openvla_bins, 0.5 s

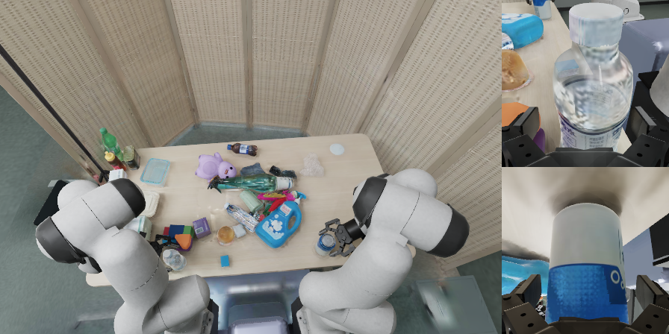R 307 318 1083, -78 54 30, 34 78 -53, 85. L -307 364 1054, 91 35 22, -19 82 -54, 85. Camera 1151, -2 -55 -83

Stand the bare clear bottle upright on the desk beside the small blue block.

129 127 127 128 128 128 255 127 127 127 128 128 128 254
